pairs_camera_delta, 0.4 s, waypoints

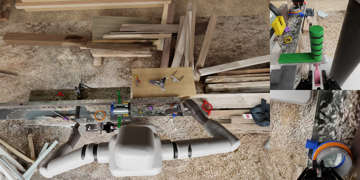R 375 195 1294, 2 32 95, -17 -93 32, 7. L -165 310 1223, 92 9 38, 3 95 -32, 21. Camera 1349, -1 -32 -95

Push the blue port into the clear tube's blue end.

R: position x=-10 y=-8 z=-51 rotation rx=-2.1 ry=-1.2 rz=+3.6 grip=-7 | L: position x=-43 y=-17 z=-24 rotation rx=-5.8 ry=+1.1 rz=-4.8 grip=-1
